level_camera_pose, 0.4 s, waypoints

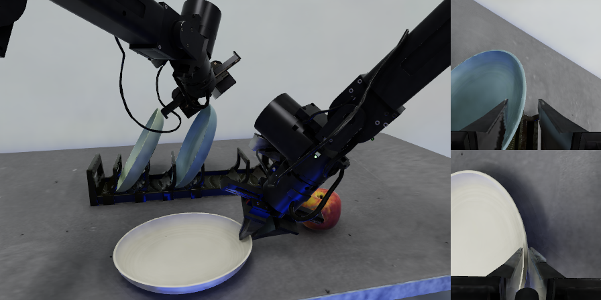R 31 281 479, -50 82 28, 86 45 24, 5. L -34 114 711, 10 49 87, 79 -57 22, 28. Camera 314, 0 29 96, 100 0 0
R508570370450582528586545524005 L491529428510549587579443522028

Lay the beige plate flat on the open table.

R507570369448581528585546524000 L491529428510549587579444523027
